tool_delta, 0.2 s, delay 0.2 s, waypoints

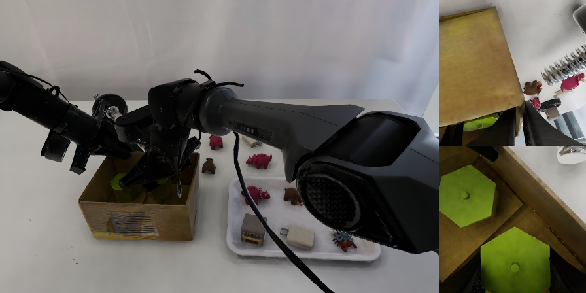R -123 395 415, -28 92 27, 69 0 72, 47. L -199 362 467, 66 73 17, 6 -27 96, 6. Camera 457, -1 60 80, 100 1 0

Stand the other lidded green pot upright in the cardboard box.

R506497522501501500495 L499500500499500501495
